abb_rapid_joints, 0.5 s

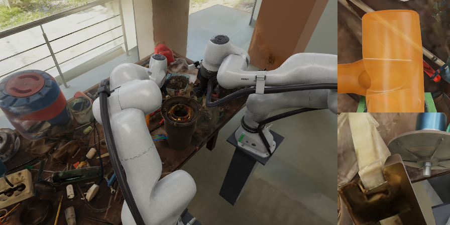R joints 7 -64 31 -163 24 109 33, 231 -182 283, 14 -4 -99, -25 -97 0, 37. L joints -10 36 -39 -102 36 130 -103, 495 -100 114, 11 2 -99, 63 -77 6, 51. Camera -222 543 1056, 47 -50 -73, -73 -69 0
T_ROB_R: MoveAbsJ [6.5,-63.7,31.1,-163.1,23.6,108.8,32.8], vmax, fine, tool0;
T_ROB_R: g_MoveTo 36.8;
T_ROB_L: MoveAbsJ [-9.6,35.6,-38.6,-102.4,36.0,130.0,-103.2], vmax, fine, tool0;
T_ROB_L: g_MoveTo 51.2;

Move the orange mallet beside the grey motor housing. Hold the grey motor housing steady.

T_ROB_R: g_MoveTo 0.3;
T_ROB_L: MoveAbsJ [-3.0,22.5,-39.0,-118.8,27.9,135.3,-115.0], vmax, fine, tool0;
T_ROB_L: g_MoveTo 10.5;
